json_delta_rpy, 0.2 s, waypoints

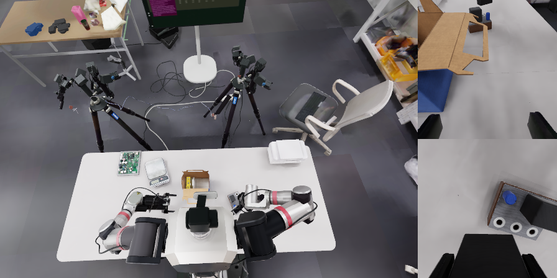R 160 -262 122, 0 -1 -100, 82 58 0, 64. L 178 198 106, -3 -88 -47, -100 3 0, 87. Camera 8 -41 1442, 42 -1 -91, -4 -100 -1

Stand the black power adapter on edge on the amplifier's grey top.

{"right": {"position": {"x": 25.8, "y": 23.9, "z": -5.8}, "rotation": {"roll": 0.5, "pitch": 0.1, "yaw": -14.8}, "grip": 0.26}, "left": {"position": {"x": 0.1, "y": 0.1, "z": 0.0}, "rotation": {"roll": 0.0, "pitch": 0.0, "yaw": 0.1}, "grip": 1.00}}
